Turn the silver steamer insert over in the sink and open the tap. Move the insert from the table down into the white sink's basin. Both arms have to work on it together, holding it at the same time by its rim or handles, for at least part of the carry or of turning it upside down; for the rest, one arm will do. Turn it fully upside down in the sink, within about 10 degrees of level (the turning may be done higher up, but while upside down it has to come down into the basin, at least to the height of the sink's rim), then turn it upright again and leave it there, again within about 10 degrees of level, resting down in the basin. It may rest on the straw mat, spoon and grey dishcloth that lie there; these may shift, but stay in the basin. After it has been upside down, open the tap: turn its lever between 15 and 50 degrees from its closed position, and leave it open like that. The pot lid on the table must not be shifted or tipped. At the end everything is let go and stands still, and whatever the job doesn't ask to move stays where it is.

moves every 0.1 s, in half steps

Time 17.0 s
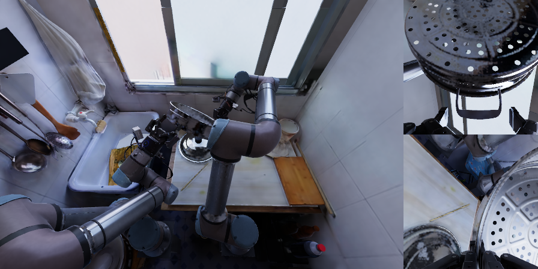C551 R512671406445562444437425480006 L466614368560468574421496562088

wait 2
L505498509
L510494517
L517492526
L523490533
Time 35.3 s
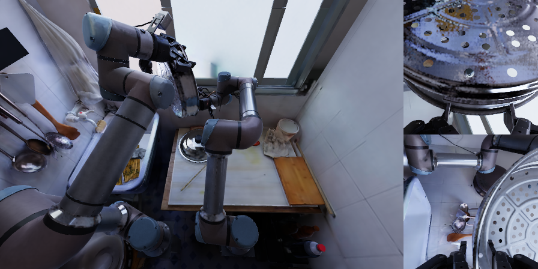C551 R466637407414486451513401506025 L485565401565545562453459579075

R502500500500500500467
R500500500500500500483
R500498498500500500492
R500498498500500500493
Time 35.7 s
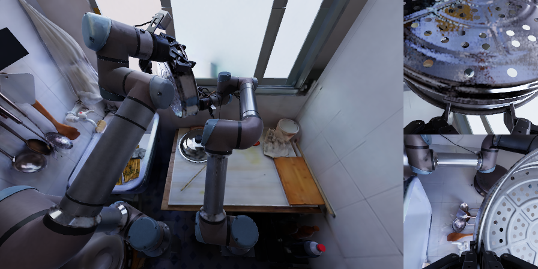C551 R466637407414487451512401506006 L485565401565545562453459578075

R500498498500500500494
R500498498500500500494
R500498500500500500494
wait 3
L500500500500500500514
L498500500500500500514
L500502500500500500514
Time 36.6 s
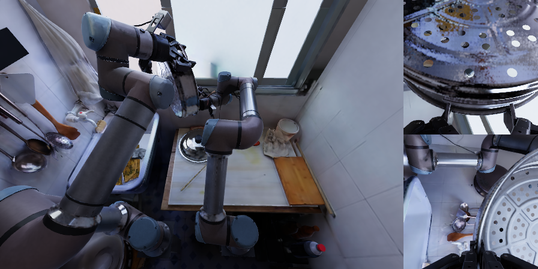C551 R466637407414487451512401506006 L485565401565545562453459578075

L500502500500500500514
L493494491500500500514
L486484484
L473468467
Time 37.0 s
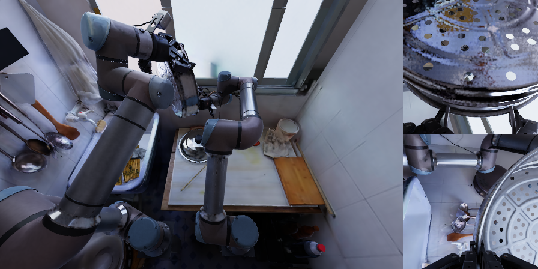C551 R466636407414486451512401506006 L484565400565545562453459578088

L463452454
L437432449505492494500
L415418450507486491500
L390408460510474483500
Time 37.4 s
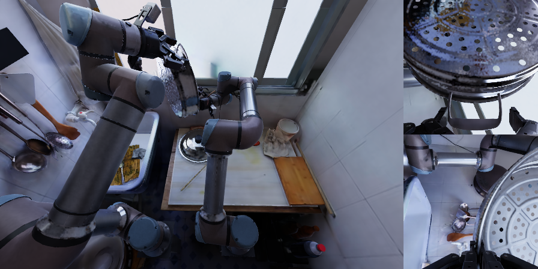C551 R466637407414487451512401505006 L478558395564543564451459577088

L371400468513466477500
L358396470513460471500
L350394472515456469500
L384418477513466475500
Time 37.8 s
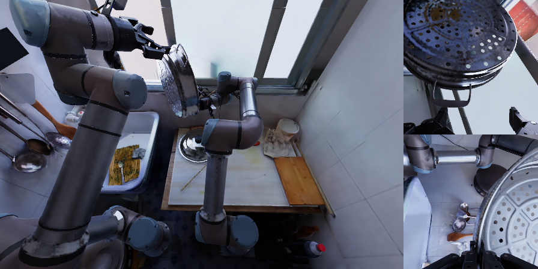C551 R466637407414487451512401505006 L464548392558535574437461568088

L385418469513464475500
L383418463515462475500
L375412450515458471500
L368408441515454469500
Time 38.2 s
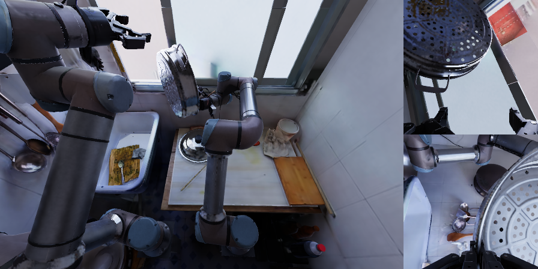C551 R466637407414487451512401506006 L448536388547524585422466553088

L366404433516452468500
L365404427518452468500
L398426443513464475500
L430446458510476483500
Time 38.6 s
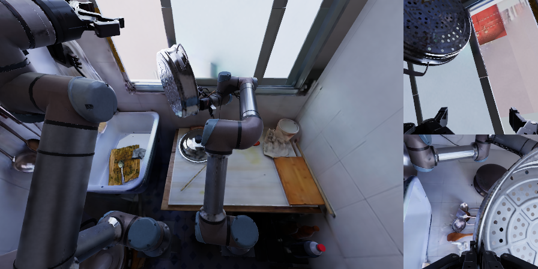C551 R466637407414486451512401506006 L433526380532513594410474535088

L461466474507486491500
L480480484505492494500
L491488491
L497492494
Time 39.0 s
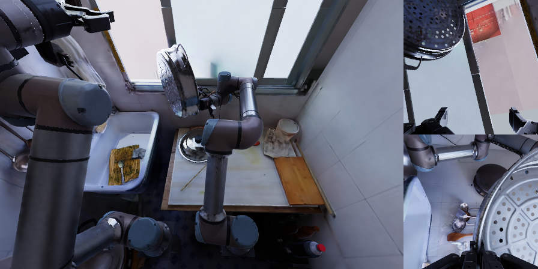C551 R466637407414486451512401506006 L429523378528510595408476530088

L498496496
hold
hold
L502502502
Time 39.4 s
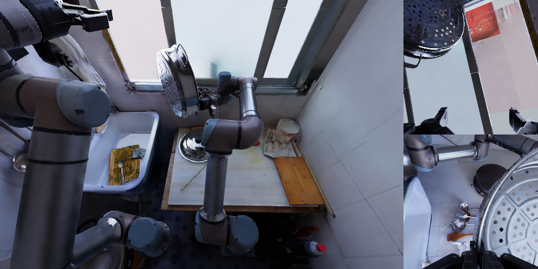C551 R466637407414486451512401506006 L429523377528510596407476529088

L502504502
L502504502
L502504502
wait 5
R492508495500508486494
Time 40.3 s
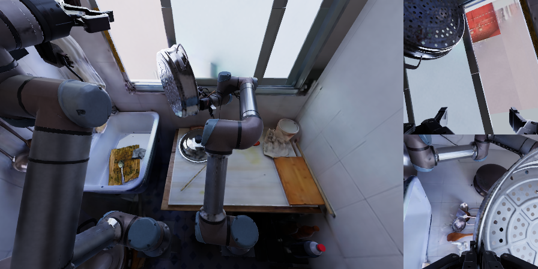C551 R466637407414487451512401506006 L429523378528510595408476530088

R485514488497518472494
R476520483496526459494
R472522481495532451494
R470524481496536447494
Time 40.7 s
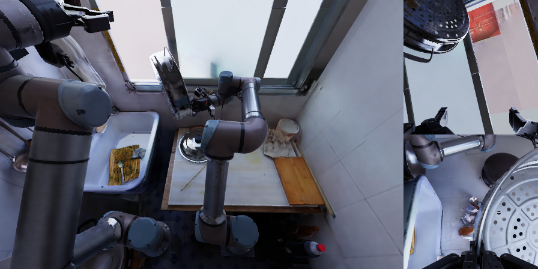C551 R464639405409499459498400506006 L429523378528510595408476530088

R470524481496538445494
R470524481496538445494
R468524480496540445494
R468524478496540445494
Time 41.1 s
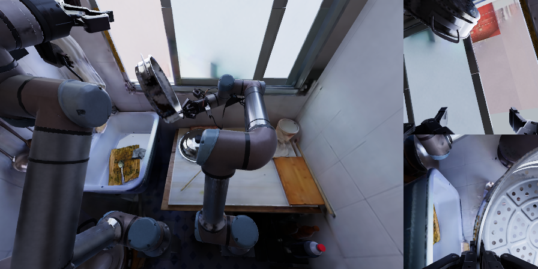C551 R460643403406521473475404510006 L429523378528510595408476530088

R468524478496540445494
R468522478498540445494
R468522478498540445494
R468522478498542445494
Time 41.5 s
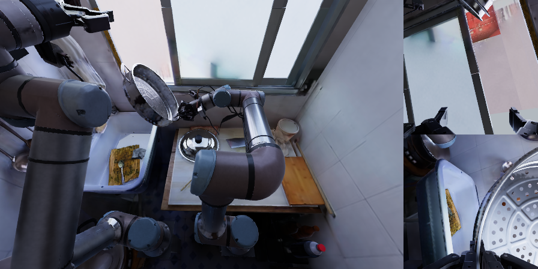C551 R456647400411543487455412517006 L429523378528510595408476530088

R470522479498542445494
R470522479500542446494
R470522481500542446494
R472522481500542446494
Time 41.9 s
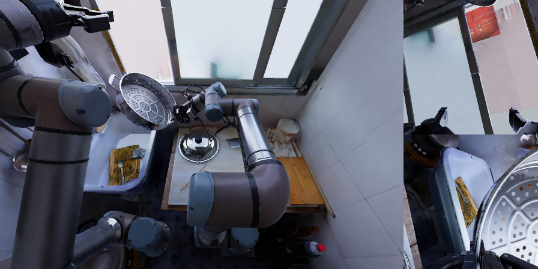C551 R453650398420561499441423525006 L429523378528510595408476530088

R472522481500542446494
R472522481500542446494
R472522479502542446494
R472522479502542446494
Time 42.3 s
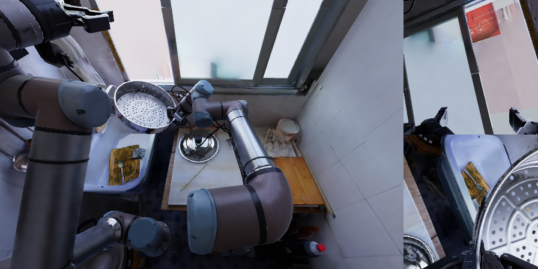C551 R449654395440579511429441538006 L429523378528510595408476530088

R472520479502542446494
R472518481502542448494
R472518481502544448494
R472520481502544448494
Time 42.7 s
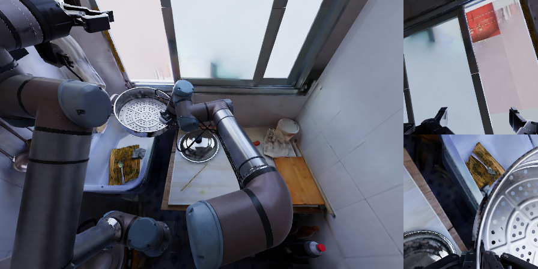C551 R447656393460590519425456550006 L429523378528510595408476530088

R474518481501542450494
R478514483502534460494
R480514484502530464494
R481512486501528468494
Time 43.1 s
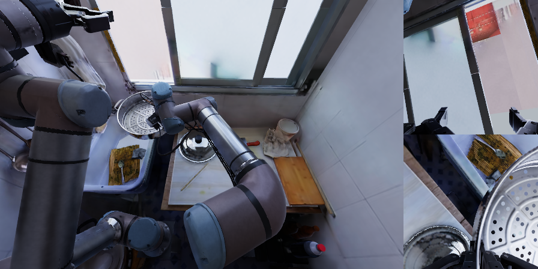C551 R444659390484596524427472563006 L429523378528510595408476530088

R481512486501528468494
R485510488501522476494
R481498486501526472494
R476486481500532468494
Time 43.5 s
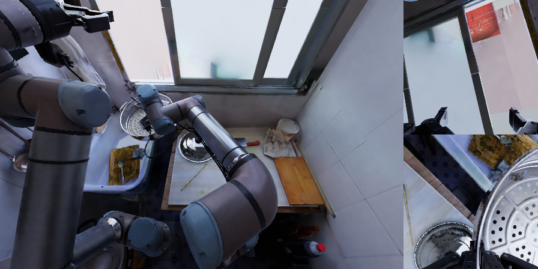C551 R442660389498597525432480570006 L429523378528510595408476530088

R470476477498538462494
R467468472499544458494
R472474477500534466494
R482480484501524476494
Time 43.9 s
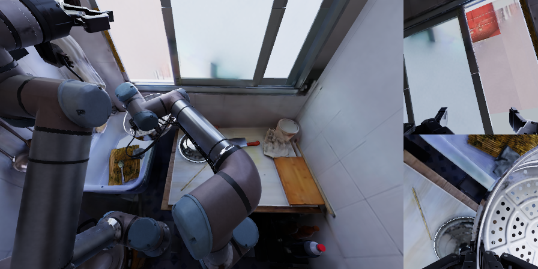C551 R438657386517596523441491581006 L429523378528510595408476530088

R489488491502514486494
R494494495501506492494
R496496498
hold
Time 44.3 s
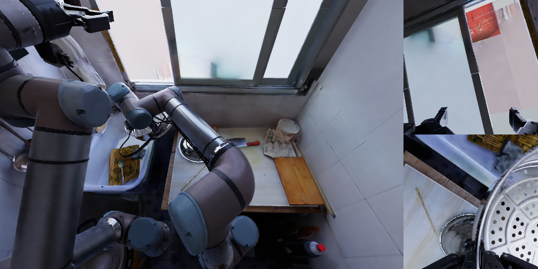C551 R437656385522595523444493583006 L429523378528510595408476530088

hold
hold
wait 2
R490504499500502504494
R461510492501506508494
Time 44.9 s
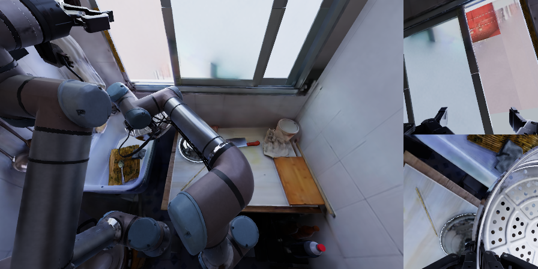C551 R437656385523595523445494583006 L429523378528510595408476530088

R416520481502514514494
R363534463504524523494
R315544442503532528494
R278556417502540534494
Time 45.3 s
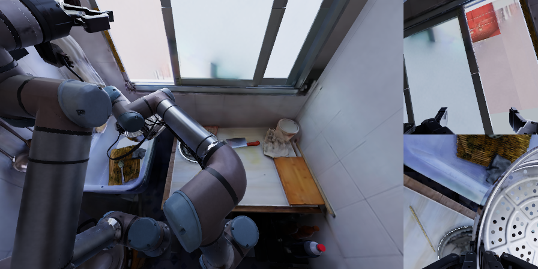C551 R423659381517596522453488587006 L429523378528510595408476530088

R252564394500544538494
R304552412499534530494
R302556398495536530494
R309556389493534527494
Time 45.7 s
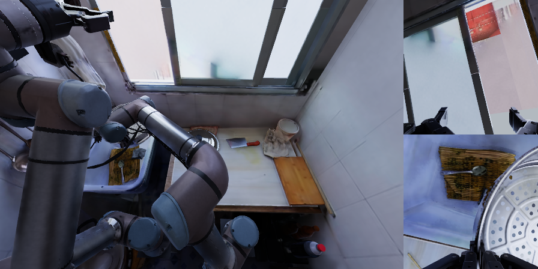C551 R397666370507598520469483594006 L429523378528510595408476530088

R312558381491536527494
R330554383491532523494
R368544403492526519494
R411530434495518511494
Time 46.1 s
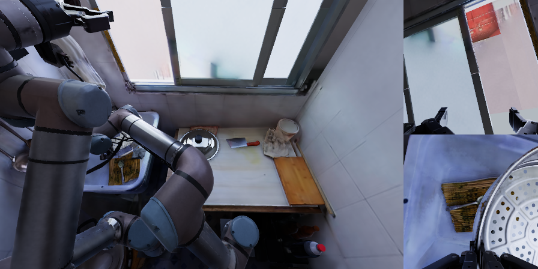C551 R376672356500599516484484597006 L429523378528510595408476530088

R448518460497510508494
R472508479498506504494
R487504491
R494502495
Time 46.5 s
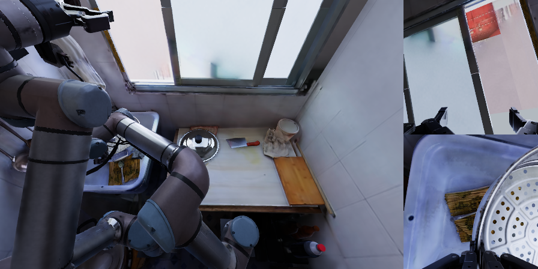C551 R372674353498599515487485598006 L429523378528510595408476530088

hold
hold
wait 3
R502512500
R502524502
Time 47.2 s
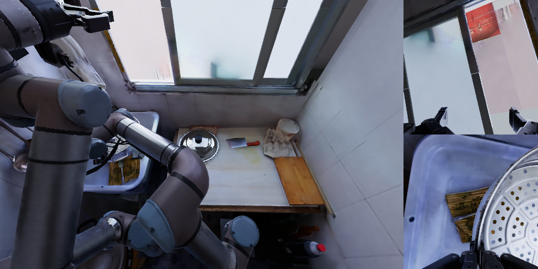C551 R371674352498599515488485598006 L429523378528510595408476530088

R502532502
R502540502
R502544502
R502544502
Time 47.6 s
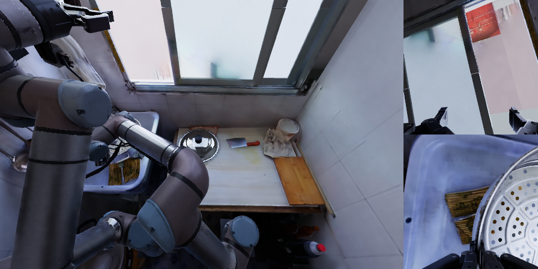C551 R372679352498599515488485598006 L429523378528510595408476530088

R502546502
R502546502
R502546502
R502546502
